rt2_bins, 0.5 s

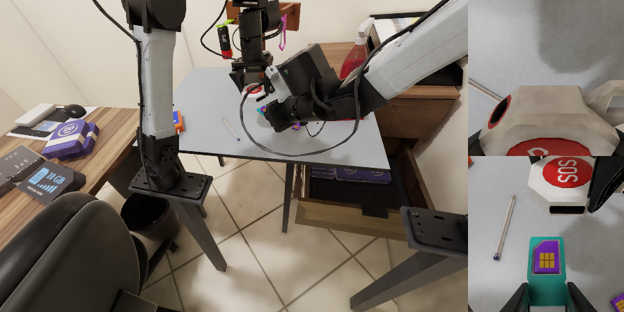R 209 81 99, 57 60 -56, 73 -68 2, 27. L 301 148 105, -19 -5 -98, -5 -100 6, 72. Camera -241 4 438, 62 29 -73, 28 -95 -14

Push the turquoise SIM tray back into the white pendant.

0 128 128 128 129 127 129 203 128 128 128 128 128 128 176
